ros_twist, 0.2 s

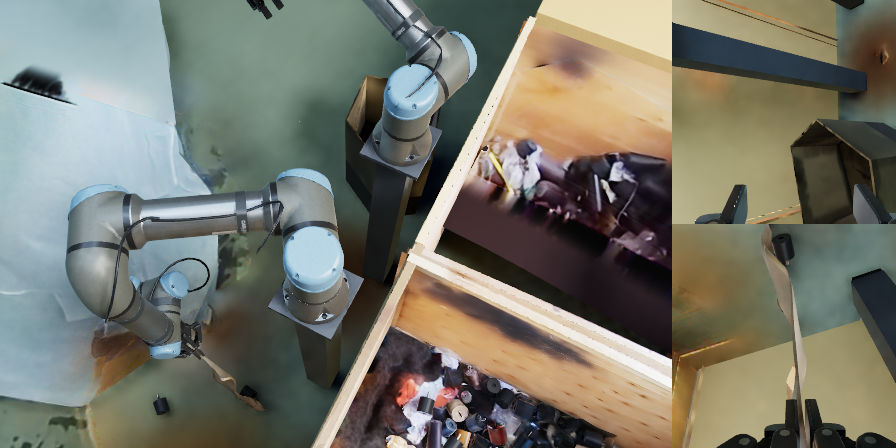R -303 -430 479, 61 -10 -79, 28 95 10, 8. L -543 503 892, 77 -23 -59, -61 0 -79, 72. Camera 238 -588 2197, -20 38 -90, 89 46 0

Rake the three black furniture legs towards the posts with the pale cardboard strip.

right_twist: {linear: {x: 0.008, y: 0.052, z: 0.003}, angular: {x: 0.05, y: -0.01, z: -0.01}}
right_gripper: {position: 0.000}
left_twist: {linear: {x: 0.000, y: 0.000, z: 0.000}, angular: {x: 0.00, y: 0.00, z: 0.00}}
left_gripper: {position: 0.072}
